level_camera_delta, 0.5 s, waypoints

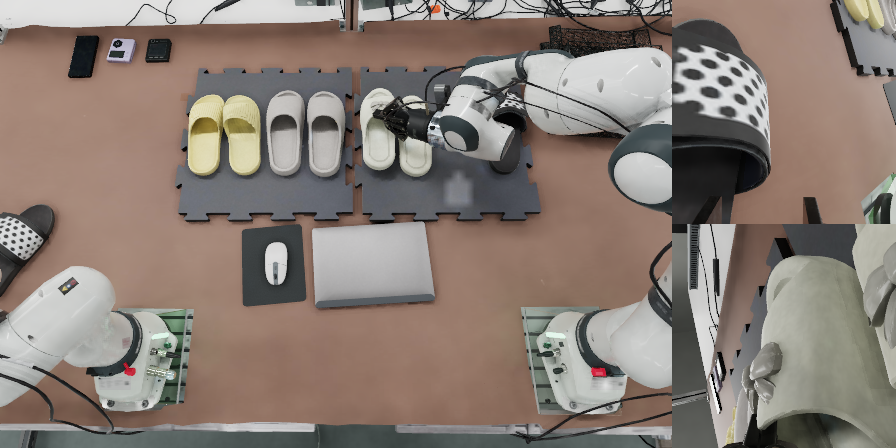R 91 913 618, -74 42 52, 29 90 -32, 4. L -910 930 233, 78 60 18, 62 -73 -27, 51. Camera 1036, -2 95 32, 100 2 0

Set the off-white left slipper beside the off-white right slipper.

R494508494501501497496 L499500499500500500499
